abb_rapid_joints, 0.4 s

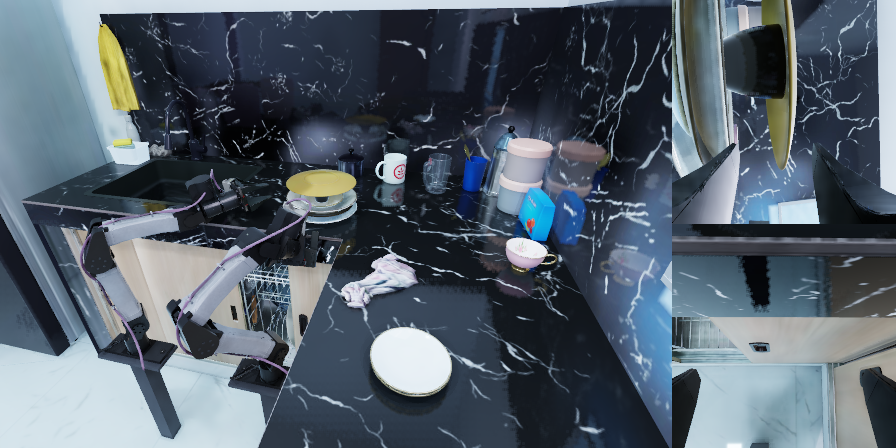R joints -34 44 74 -65 -28 -20, 188 -277 -57, 86 -3 -51, -1 -100 4, 87. L joints -43 84 80 12 3 -95, 319 -127 91, 69 -71 15, -5 16 99, 38. Camera -626 -579 549, 85 20 -49, 23 -97 0
T_ROB_R: MoveAbsJ [-34.2,44.2,74.5,-65.4,-27.6,-20.5], vmax, fine, tool0;
T_ROB_R: g_MoveTo 87.0;
T_ROB_L: MoveAbsJ [-42.7,83.8,80.4,11.8,2.7,-94.7], vmax, fine, tool0;
T_ROB_L: g_MoveTo 38.5;

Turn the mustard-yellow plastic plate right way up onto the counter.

T_ROB_L: MoveAbsJ [-46.3,93.1,95.5,8.0,-0.9,-94.2], vmax, fine, tool0;
T_ROB_L: g_MoveTo 41.6;
